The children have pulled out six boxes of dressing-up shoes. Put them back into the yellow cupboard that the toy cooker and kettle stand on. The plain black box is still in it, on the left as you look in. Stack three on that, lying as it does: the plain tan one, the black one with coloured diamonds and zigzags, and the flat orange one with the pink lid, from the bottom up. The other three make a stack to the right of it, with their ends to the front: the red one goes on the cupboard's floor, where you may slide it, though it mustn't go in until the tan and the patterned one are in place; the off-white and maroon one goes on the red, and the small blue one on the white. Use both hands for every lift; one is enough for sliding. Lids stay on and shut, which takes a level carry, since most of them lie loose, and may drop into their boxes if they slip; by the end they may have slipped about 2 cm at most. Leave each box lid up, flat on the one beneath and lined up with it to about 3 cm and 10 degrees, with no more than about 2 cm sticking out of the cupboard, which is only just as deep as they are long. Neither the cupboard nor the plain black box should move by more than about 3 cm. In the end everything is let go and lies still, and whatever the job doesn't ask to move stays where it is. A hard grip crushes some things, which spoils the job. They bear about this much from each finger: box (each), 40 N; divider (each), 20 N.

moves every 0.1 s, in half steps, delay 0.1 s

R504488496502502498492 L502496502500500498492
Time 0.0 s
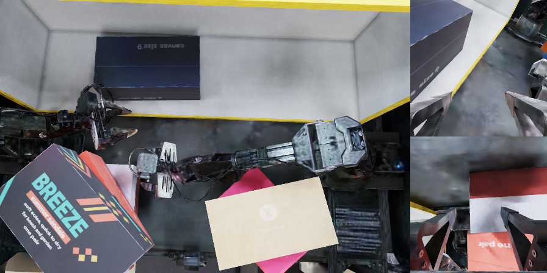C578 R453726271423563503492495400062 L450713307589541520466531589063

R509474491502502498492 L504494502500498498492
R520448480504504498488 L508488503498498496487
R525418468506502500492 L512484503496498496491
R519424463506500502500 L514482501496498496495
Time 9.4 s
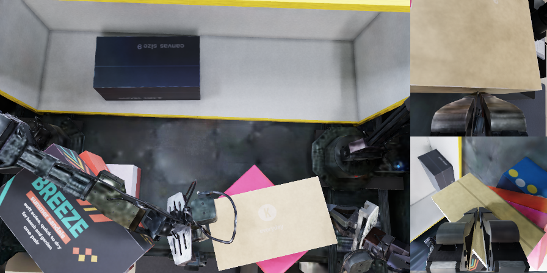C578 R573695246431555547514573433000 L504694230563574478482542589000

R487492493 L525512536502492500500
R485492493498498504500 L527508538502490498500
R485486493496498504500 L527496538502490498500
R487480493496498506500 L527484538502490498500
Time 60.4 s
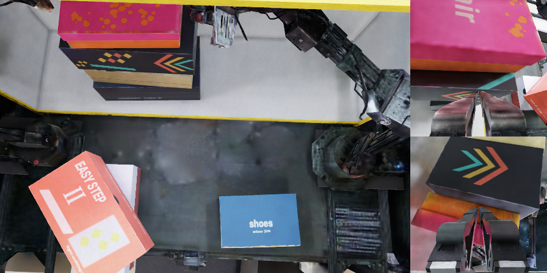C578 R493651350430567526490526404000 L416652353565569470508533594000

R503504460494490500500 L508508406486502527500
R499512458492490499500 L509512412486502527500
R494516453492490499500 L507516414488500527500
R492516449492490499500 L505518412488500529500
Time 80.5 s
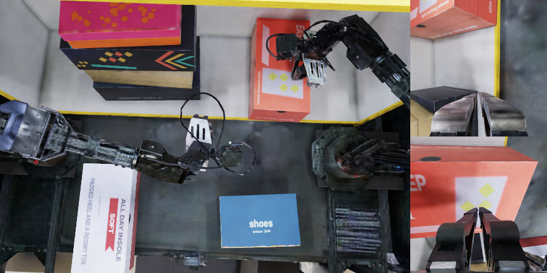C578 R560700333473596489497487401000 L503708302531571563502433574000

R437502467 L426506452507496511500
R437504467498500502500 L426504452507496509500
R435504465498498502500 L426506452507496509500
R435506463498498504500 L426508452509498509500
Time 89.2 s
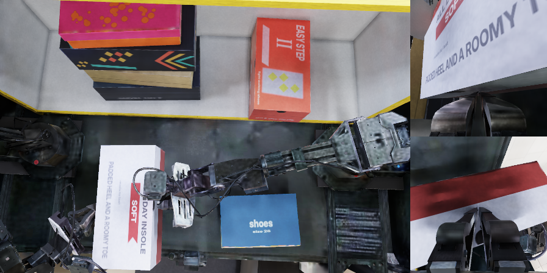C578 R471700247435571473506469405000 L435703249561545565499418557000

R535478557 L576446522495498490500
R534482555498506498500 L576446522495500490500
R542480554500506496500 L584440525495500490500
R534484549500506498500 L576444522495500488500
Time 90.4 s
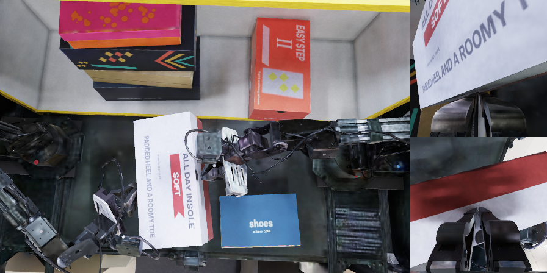C578 R499680263435571472508470405000 L464688261560546566499418558000

R537510535499504492500 L572440532497502488500
R537510537499504492500 L573440536497502488500
R547512538497504490500 L579440539497502488500
R535514533497504490500 L569444534499502488500
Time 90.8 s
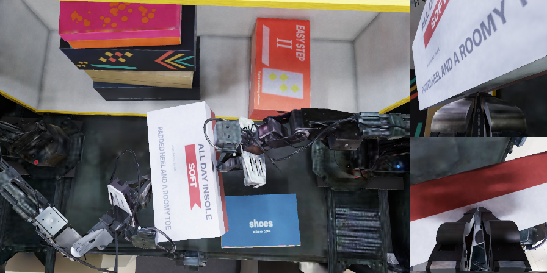C578 R508676269435571472508470405000 L473684266560546565499419559000

R537514535497506490500 L573448538501502490500
R545514538497506490500 L579448539501504492500
R536518531497504490500 L569450536501504490500
R537518537495506490500 L569450542499504490500
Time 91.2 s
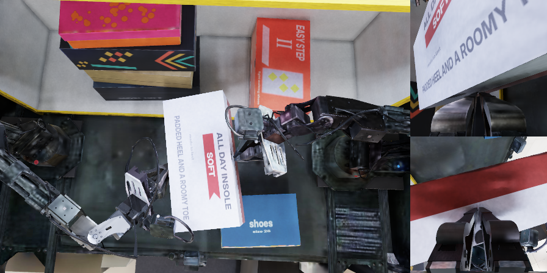C578 R518672274435572473507471405000 L483679272561546565499419559000

R543514540495506490500 L577450542499506492500
R531518533495506490500 L565452535499504490500
R533518535495506490500 L565454539499504490500
R541516537493506489500 L573454542501508492500
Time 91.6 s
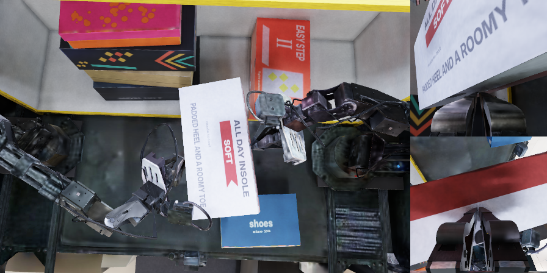C578 R527669280435572475505471404000 L492676278561547564500419559000

R529520535493506489500 L561458539499506492500
R531520541491508489500 L563458545499506492500
R537520541491506489500 L568458546499510492500
R525520536491506491500 L557462539499508490500
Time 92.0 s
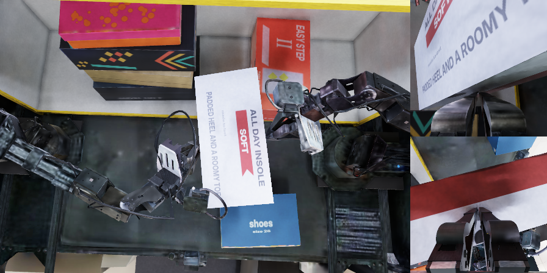C578 R536668286436573477502472404000 L500674285563547562502419559000

R525522542491508491500 L557462545499508490500
R530522545489506493500 L562464547499510492500
R521520538489506493500 L553464538499508492500
R520522546487508493500 L554466547499508492500
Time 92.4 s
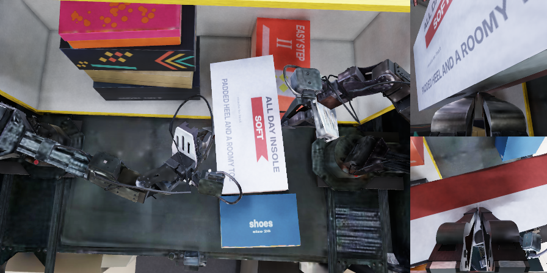C578 R544668293436574481499473404000 L508674293564548560504419559000

R524524550487504493500 L558468547499510492500
R515522543486504495500 L551464538499510490500
R514522551486504497500 L551464544499508490500
R518524556484502497500 L555466545499510490500
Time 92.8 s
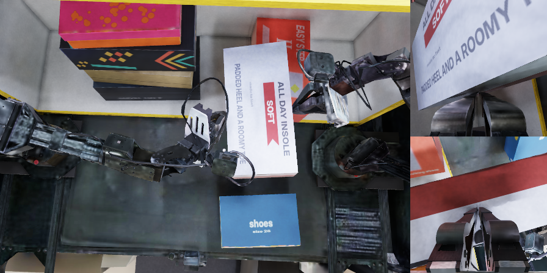C578 R550668301436575483495475403000 L515675302564549559507420559000

R510524549482502499500 L547466536499508488500
R510522555484502499500 L549466540499508488500
R515520561486500501500 L555464543501508488500
R508516553486500501500 L550462530501508488500
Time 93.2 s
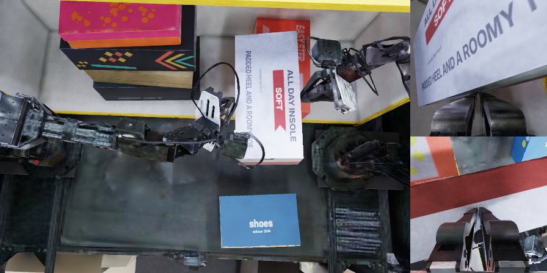C578 R556671309438576484494475403000 L520676312564550559508420560000

R507514559486500503500 L550460532501508488500
R511516565486496503500 L555460535499510488500
R507514557486498505500 L550458524499510486500
R507514561486498505500 L552458524499508486500
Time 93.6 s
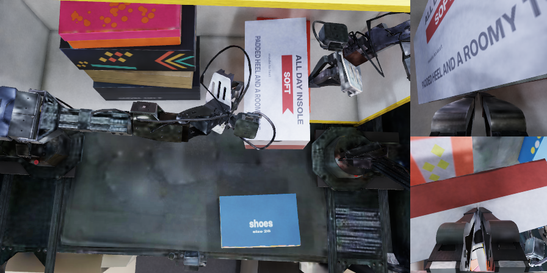C578 R562672319439578484493474404000 L526678323562551559508420560000

R509516567487496507500 L556460527501510486500
R503516556487496507500 L551460516501510486500
R505518559488494505500 L553460518501510486500
R509522565490492505500 L558460521501510486500
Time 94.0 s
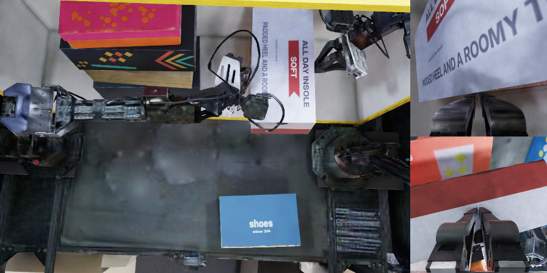C578 R566674328439578483493474404000 L530679332561551560507420560000

R504520554489494507500 L553458510501510484500
R502526552487494507500 L553462510501510484500
R503534558489494507500 L557468511501512484500
R498530548489494507500 L552462500501512484500
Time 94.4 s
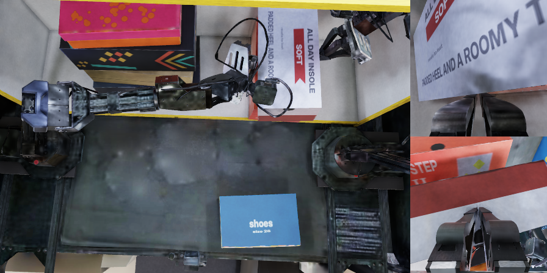C578 R571677339440578482495473404000 L535683342559552561506421561000

R493536536489496507500 L547472488503512482500
R490546529489494507500 L544482482503512482500
R486544521489496507500 L540486473503512484500
R479540508489496507500 L535486463503514486500
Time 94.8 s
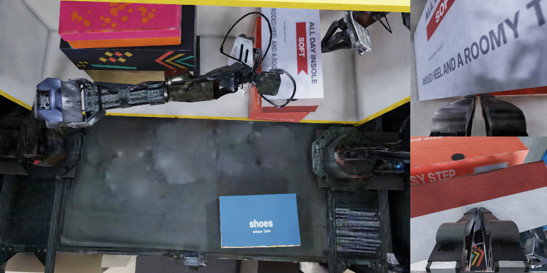C578 R574682346440578482495474404000 L538688349559551562505421560000

R477532510489506509500 L537480469501526486500
R476526518487516509500 L538478483501536486500
R470520520487516509500 L535478491499536486500
R470518524489516511500 L534476497499530486500
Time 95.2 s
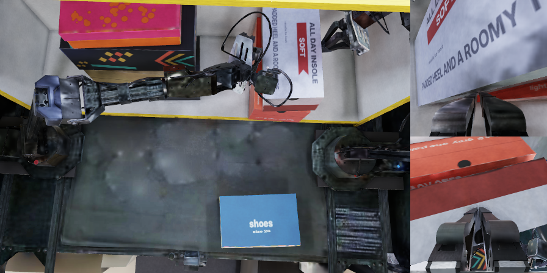C578 R576685348441579484490473404000 L539690350565550557509420559000

R468520519491510511500 L535478495501522486500
R467522513491506511500 L535478491501514486500
R465526509491502511500 L533486491501510488500
R465528509491502511500 L533488491501510488500
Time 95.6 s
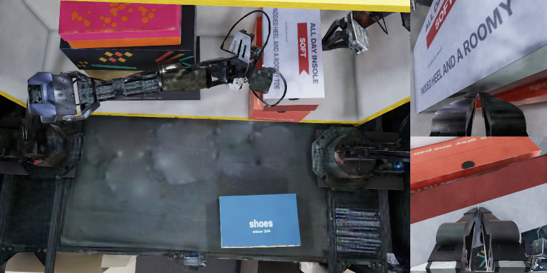C578 R576686349440579488485474405000 L540690350570550552513420559000

R474530504489496509500 L523490494501500490500
R480530498489490507500 L510488499503490492500
R490528495490486505500 L498486498502484494500
R500526494488486503500 L489484493502484496500
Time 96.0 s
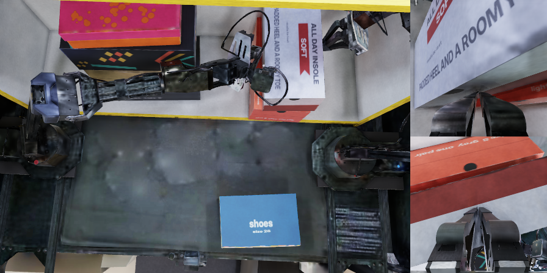C578 R576687350440579488486475404000 L540692352567549556509420560000

R505520492488490503500 L493466485502490494500
R510514497488494503500 L494462479502496494500
R514510501488496503500 L494460479502500494500
R518508503490498501500 L492456479501502492500
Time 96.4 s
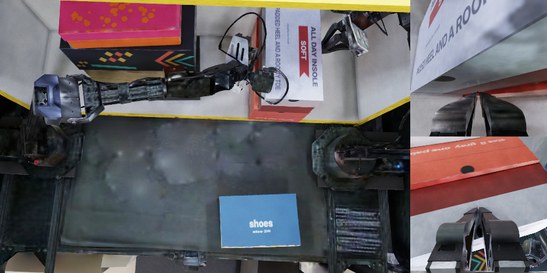C578 R577688348441579482493473404000 L537695353561550561506420560000

R520508506490500501500 L492444479501502490500
R520508506490500501500 L492438481501502488500
R520510504490500503500 L492438479501502490500
R516512503490500503500 L494442479501502490500
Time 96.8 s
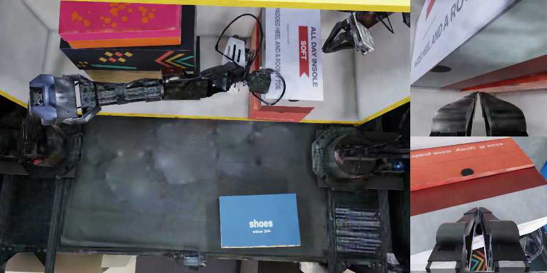C578 R579687348442579481495473404000 L534695352560551562505420560000

R510514505490502503500 L500442480501504490500
R505514506490502501500 L504446480501504488500
R503514506490502501500 L505448482501504488500
R503514506490502503500 L506448480501504490500
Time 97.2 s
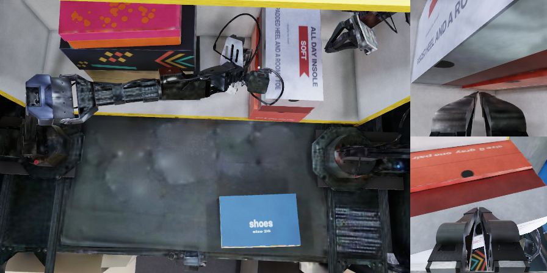C578 R580687348442579481495474404000 L533694352559551563505420560000

R502516504490502503500 L508448481501506490500
R502510504492502501500 L508448481501506490500
R502506500 L507456487501504490500
L505474490500502494500
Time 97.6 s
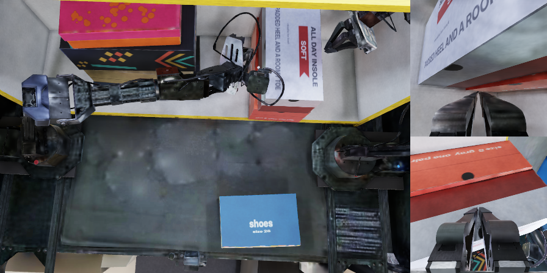C578 R581688348441578478495470405000 L533690350561549562504420560000

L502486498
L502490500
L502492500
L502494500
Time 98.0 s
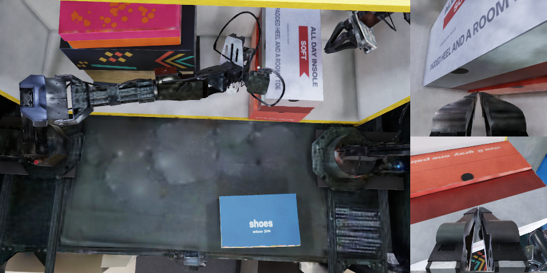C578 R581688348441578478495469405000 L534688350562548562503420560000

hold
hold
hold
hold
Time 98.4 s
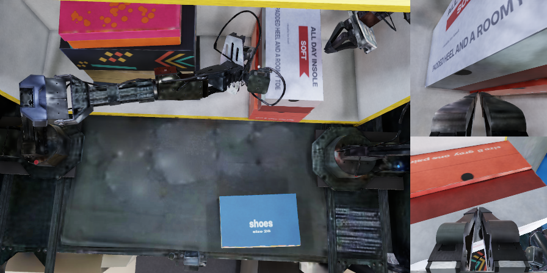C578 R581688348441578478495469405000 L534687350563548562502420560000

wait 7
R504494496500500498500 L494498500
R509488493500500494500 L490494497500502502500
R507480485501498484500 L489492489500506504500
R504476474502496476500 L490494481499508508500
R495474463505496466500 L492504475499512510500
R489474457505496460500 L495508467497514512500
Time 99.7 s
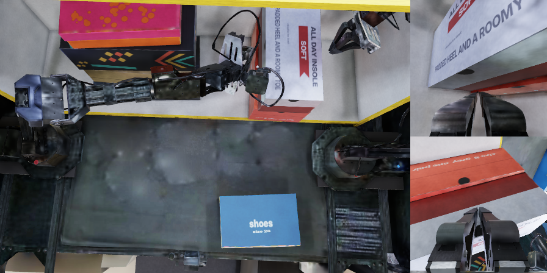C578 R583686346449583478491469405000 L533686348564549560505420560000

R488470453507500458500 L495512461495516512500
R488468453509502459500 L495516457495518512500
R484466451511506459500 L496520453495520514500
R480464446513510461500 L496522452493522515500
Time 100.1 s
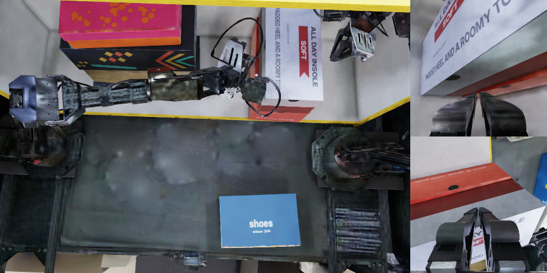C578 R581681338471594481481475405000 L533687342566554552516422561000

R475468444513512467500 L496524448493524515500
R469468441512514473500 L492526447491526515500
R465476439508518477500 L490530449491526513500
R459480436506518480500 L492528449491524513500
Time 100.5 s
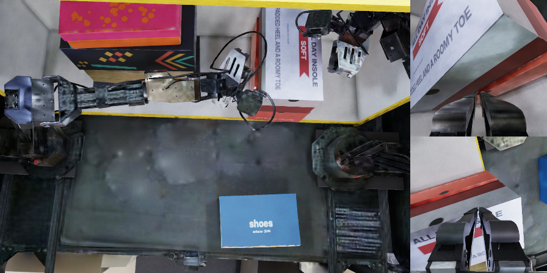C578 R576675327489599488466485407000 L532690334567562541532426560000

R457486436503516482500 L492530449491524513500
R455490436503516484500 L492530447491524511500
R455496436503516484500 L492530449489524511500
R453500434505514484500 L492532447489526509500
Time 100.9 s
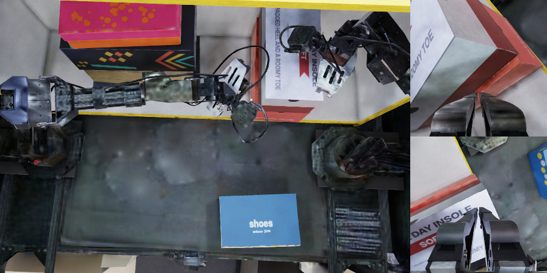C578 R568673315499599490452491413000 L532694325568568528546432557000

R467502457503508488500 L493526465493518507500
R467506457505506488500 L497522466494516505500
R464508451507512487500 L497526462494518505500
R468506455505506490500 L497524468494516505500
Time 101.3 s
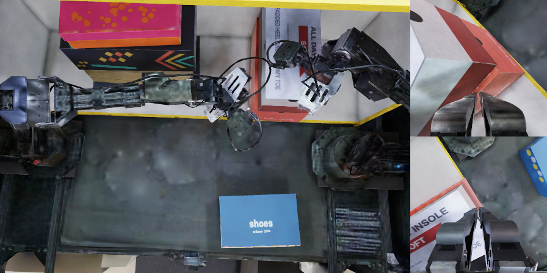C578 R562673306506599491443496418000 L532697319568571517555435553000

R468510451507504491500 L497528466494516505500
R466514447511510489500 L497532464494520505500
R466512449509506491500 L497532468494516505500
R466514445511504493500 L499534466494516505500
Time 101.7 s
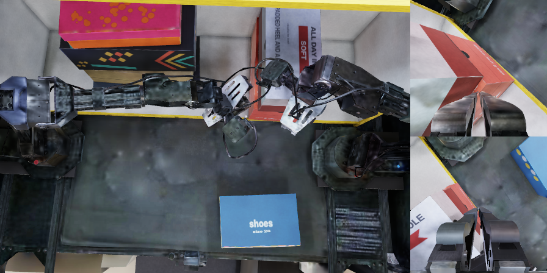C578 R557675296512599494438503421000 L532699313568573508561438549000

R467516443513510493500 L499538462494518505500
R469514443513506493500 L499542464493518507500
R469516439514506495500 L499548464491518507500
R469520437516510495500 L501550462491518507500
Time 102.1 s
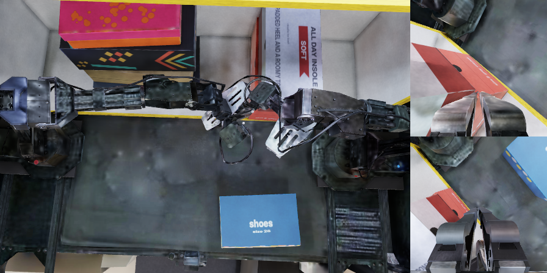C578 R552678286517599499433511426000 L532700308568573499566439544000

R471520437516508495500 L499552464494516505500
R473522436516506497500 L499552462494518505500
R473524434518508497500 L501552460492518505500
R476524430518508497500 L501554462492518505500
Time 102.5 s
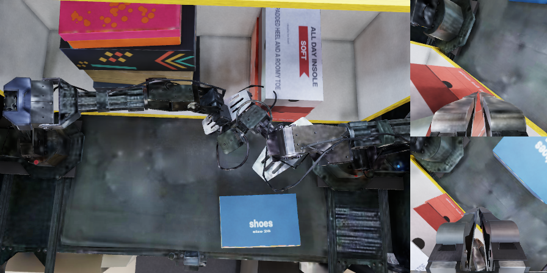C578 R547681275521598506428520433000 L533704302568573490571440538000

R478526428520510500500 L501554460492518505500
R478528430520510502500 L501552460492518505500
R478530428520510504500 L501554458492518505500
R486520453514506503500 L498544472494510505500
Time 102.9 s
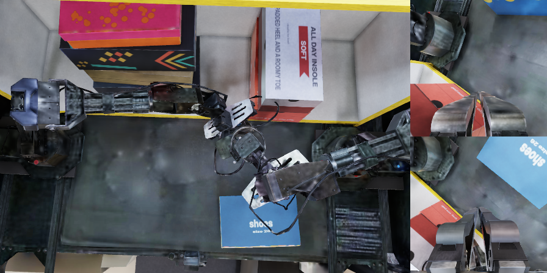C578 R543687262523596515423527442000 L534708296566572480574441531000

R488522451516506505500 L500542472494510503500
R486526445518510505500 L501544468494514502500
R486534429520510506500 L503550462492516501500
R490520451514504505500 L498544474494510503500
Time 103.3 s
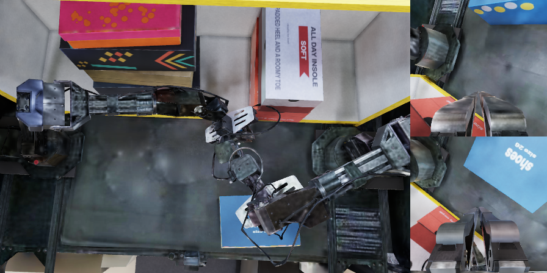C578 R541692252524595522419532451000 L535711291565571473576440526000

R492524453515504507500 L498544472494512503500
R490530447519510510500 L499548468494514503500
R492538431521512512500 L499552462492516503500
R496524452515504509500 L498540472494510503500
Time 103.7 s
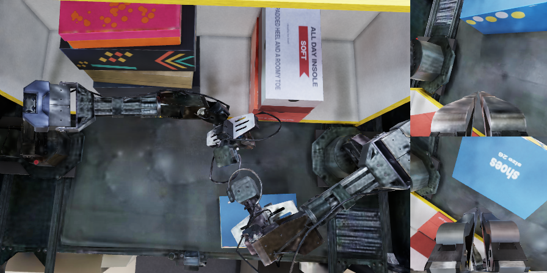C578 R539697243523593529415533460000 L536714287564569467577440522000

R494526453515506509500 L500538472494512502500
R492534449519510512500 L503540468494514500500
R495544437523512514500 L501544460492516499500
R500526454515504511500 L500532470494510500500
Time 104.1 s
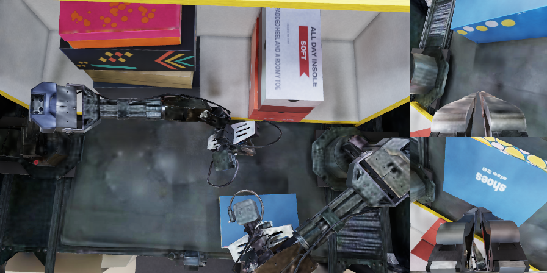C578 R538704234521590537411533470000 L536718282562568460577439517000

R499528458515504511500 L502532472494510500500
R496536453517510515500 L503534468494514498500
R499544444521510518500 L503538464494514498500
R503550440520510520500 L503540462492514497500
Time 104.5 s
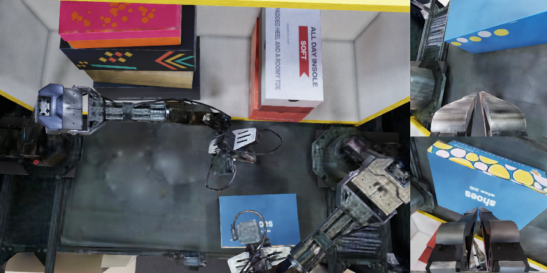C578 R538712226519588545407530479000 L537721277561565454577437512000

R505552442520510520500 L503538458492516497500
R504550448520508520500 L501536460492516497500
R506544456516506519500 L501534464492512497500
R505536466514506519500 L499534468494510498500
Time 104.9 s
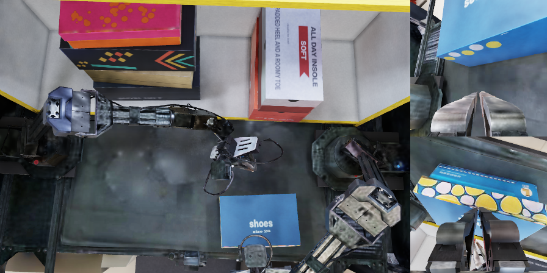C578 R539722216515583554403523491000 L538725271558562447575434506000

R504528472511504517500 L500530474494508498500
R504522478509502515500 L500528478494506500500
R504516480507500511500 L500526480496506502500
R501508484505500510500 L499522484
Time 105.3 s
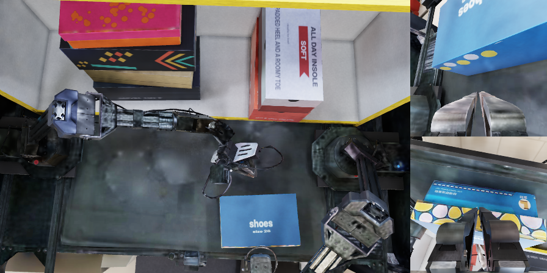C578 R539729212511580559401517496000 L538727267558559444573432504000

R503504492505498508500 L497522484496504500500
R502502498503498508500 L497524482
R502502500503498506500 L496528480
R504506504503498506500 L496530480
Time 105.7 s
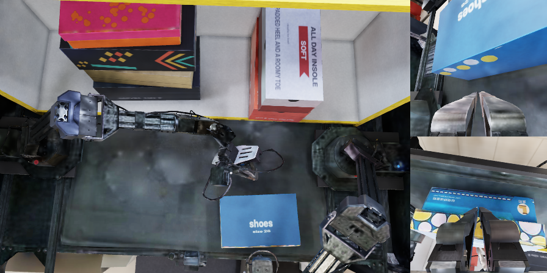C578 R539732211510580560401514498000 L539727265558558442572431503000

R505506506505498506500 L494532479
R505502506506498504500 L493530485
R506498502504496504500 L495526492
R506496500 L492526495
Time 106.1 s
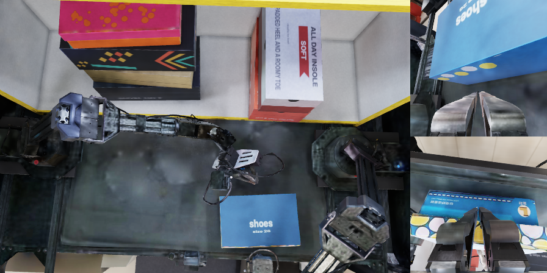C578 R539734212509579560401512499000 L539728262558557442572431503000

R506494502 L492524497
R506492502 L492524497
R506490500 L492524497
R504490500 L494520498
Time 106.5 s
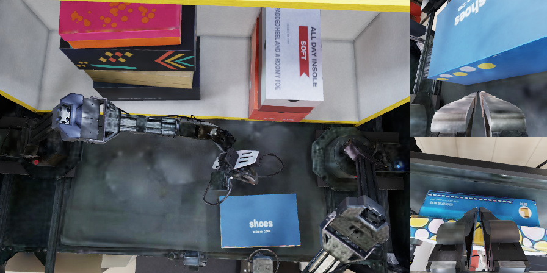C578 R540734212508579561401512498000 L539729262557557442572431503000

R502488498 L494514498
R500490500 L496506498
R500492500
hold
